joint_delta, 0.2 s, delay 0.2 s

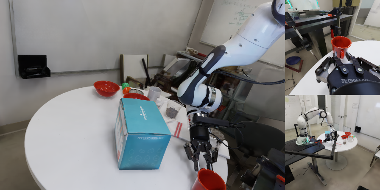R joints -21 60 0 -105 21 103 7, 325 -33 57, -65 62 -45, 69 72 -1, 41. Camera 247 504 504, 57 -70 -42, -69 -69 22

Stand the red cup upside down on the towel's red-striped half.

R501500502499503507496459
